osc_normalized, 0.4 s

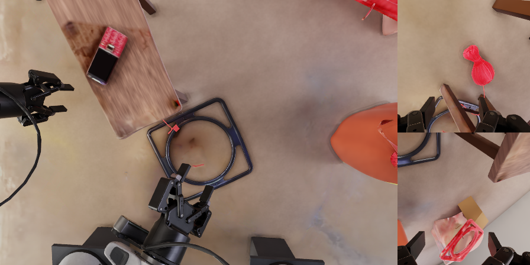R 390 -41 384, 74 -37 -56, 66 55 51, 88. L 537 325 248, 8 -38 -92, 83 -49 27, 64. Camera 541 -42 828, -13 2 -99, 5 -100 -2

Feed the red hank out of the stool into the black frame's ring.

[0.043, 0.210, -0.246, -0.215, 0.025, 0.385, -1.00, 0.155, -0.051, -0.281, -0.137, 0.116, 0.179, -0.45]
